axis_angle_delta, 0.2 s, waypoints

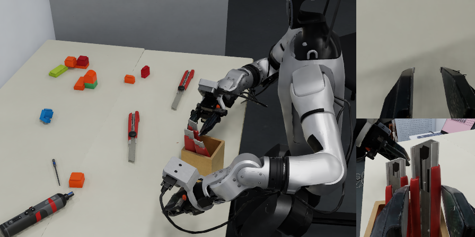R 239 130 139, 28 95 -10, 96 -28 -5, 26. L 259 322 75, 71 -18 -68, -24 -97 1, 23. Camera 87 1010 819, 17 -79 -59, -98 -21 0

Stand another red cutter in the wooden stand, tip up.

right position: -0.3 0.2 -1.3; rotation: -0.61 0.71 0.34 0.7; gripper: 0.9
left position: 0.0 0.0 0.0; gripper: 2.4
